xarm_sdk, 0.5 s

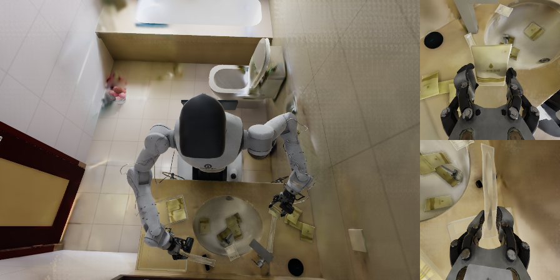R 536 -109 90, 43 62 -66, 90 -23 36, 25. L 289 400 116, 68 -45 -59, -56 -83 -2, 64. Camera 387 19 1372, -39 -1 -92, -3 100 0
right.set_servo_cartesian([535.9, -108.7, 89.9, 151.1, -41.1, 95.5])
right.set_gripper_position(177)
left.set_servo_cartesian([288.7, 399.7, 115.9, -178.3, -54.2, -35.8])
left.set_gripper_position(456)

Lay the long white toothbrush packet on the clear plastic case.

right.set_servo_cartesian([516.9, -249.4, 92.7, 150.4, -41.1, 96.5])
right.set_gripper_position(0)
left.set_servo_cartesian([319.4, 258.6, 164.1, -198.7, -75.5, -37.1])
left.set_gripper_position(350)
